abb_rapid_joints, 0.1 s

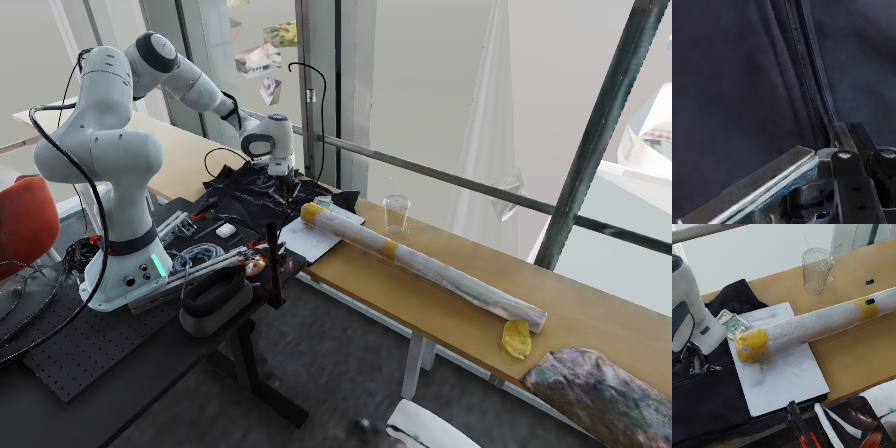R joints 49 60 -43 -110 66 141 67, 572 35 48, 0 -1 -100, 97 -23 0, 5. Camera -316 -898 906, 63 49 -60, 61 -79 0
MoveAbsJ [48.8,60.4,-42.5,-109.6,66.4,140.6,66.8], vmax, fine, tool0;
g_MoveTo 4.9;

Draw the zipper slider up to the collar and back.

MoveAbsJ [49.2,59.5,-42.6,-110.9,67.2,141.1,66.4], vmax, fine, tool0;
g_MoveTo 25.0;
